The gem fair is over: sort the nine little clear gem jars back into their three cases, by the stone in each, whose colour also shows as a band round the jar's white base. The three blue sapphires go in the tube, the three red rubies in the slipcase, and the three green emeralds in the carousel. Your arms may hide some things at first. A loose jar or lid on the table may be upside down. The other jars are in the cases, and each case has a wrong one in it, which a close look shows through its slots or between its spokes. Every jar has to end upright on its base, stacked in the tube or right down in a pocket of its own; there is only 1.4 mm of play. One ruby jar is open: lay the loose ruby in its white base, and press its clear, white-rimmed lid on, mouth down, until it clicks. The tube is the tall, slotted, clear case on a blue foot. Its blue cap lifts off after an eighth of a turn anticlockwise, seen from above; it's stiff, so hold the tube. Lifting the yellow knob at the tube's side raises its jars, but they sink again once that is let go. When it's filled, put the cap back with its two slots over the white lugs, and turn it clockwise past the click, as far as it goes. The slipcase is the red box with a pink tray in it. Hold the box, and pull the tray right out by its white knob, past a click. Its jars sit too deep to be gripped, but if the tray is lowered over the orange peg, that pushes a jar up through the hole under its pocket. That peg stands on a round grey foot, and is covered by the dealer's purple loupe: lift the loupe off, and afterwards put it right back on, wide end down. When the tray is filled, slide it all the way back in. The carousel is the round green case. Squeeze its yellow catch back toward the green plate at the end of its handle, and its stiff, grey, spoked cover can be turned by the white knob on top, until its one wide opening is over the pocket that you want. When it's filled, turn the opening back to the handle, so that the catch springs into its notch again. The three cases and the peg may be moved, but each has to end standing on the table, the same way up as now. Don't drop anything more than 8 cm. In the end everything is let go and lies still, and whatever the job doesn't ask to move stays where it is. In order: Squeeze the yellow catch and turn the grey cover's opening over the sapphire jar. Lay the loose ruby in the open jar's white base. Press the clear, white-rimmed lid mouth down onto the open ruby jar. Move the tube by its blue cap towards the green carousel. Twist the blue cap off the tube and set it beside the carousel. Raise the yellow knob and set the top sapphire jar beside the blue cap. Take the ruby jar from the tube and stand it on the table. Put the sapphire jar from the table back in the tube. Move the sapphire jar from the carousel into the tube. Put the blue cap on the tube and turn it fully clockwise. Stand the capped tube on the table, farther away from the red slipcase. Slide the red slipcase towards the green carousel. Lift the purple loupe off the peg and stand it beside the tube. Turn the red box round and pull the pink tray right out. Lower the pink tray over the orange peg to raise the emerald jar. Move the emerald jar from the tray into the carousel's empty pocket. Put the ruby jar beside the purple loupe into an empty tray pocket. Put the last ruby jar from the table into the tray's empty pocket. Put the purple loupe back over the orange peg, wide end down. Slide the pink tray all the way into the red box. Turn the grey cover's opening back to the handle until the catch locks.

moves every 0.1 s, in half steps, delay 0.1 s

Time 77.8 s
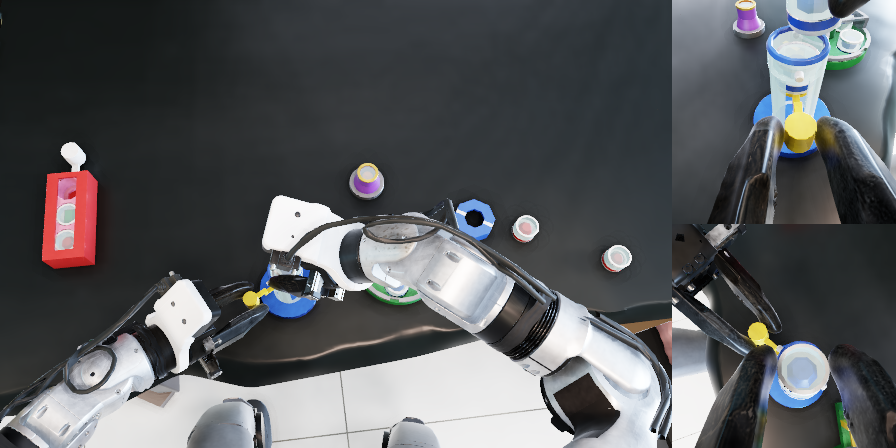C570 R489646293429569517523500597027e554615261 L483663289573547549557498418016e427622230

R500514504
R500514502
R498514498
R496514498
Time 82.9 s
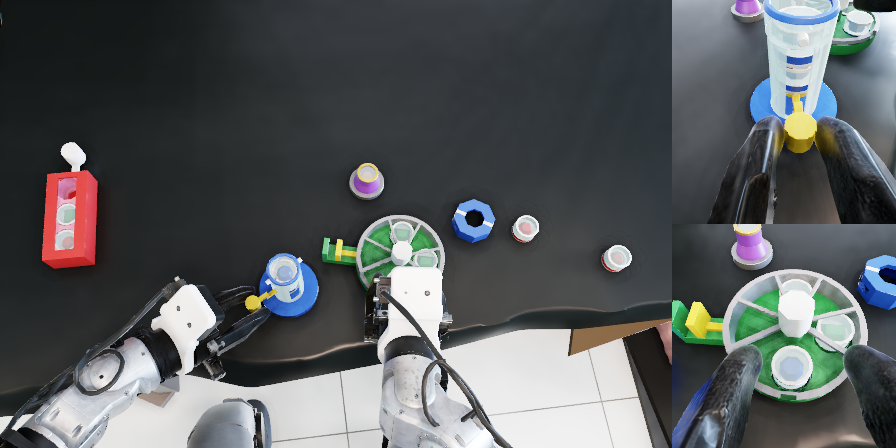C570 R521663293506555583600499493043e545640221 L483668290573547550557498418016e430625231

R491504493
R494500497
hold
hold
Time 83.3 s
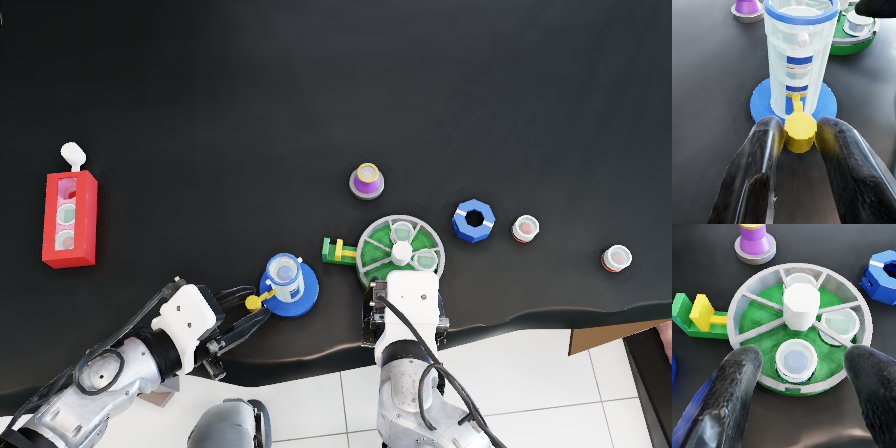C570 R521664293506555583600499493043e544640221 L483668290573547550557498418016e430625231

hold
R497512510
R497526523500498498500
R500530520
R501528512
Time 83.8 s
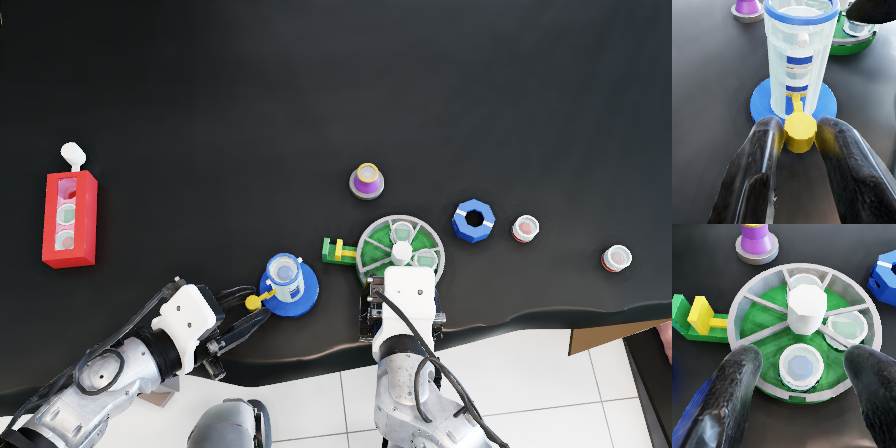C570 R520667295506556583600498494043e544640222 L483668290573547550557498418016e430625231

R501522506
R501520506
R500512504
R500504504
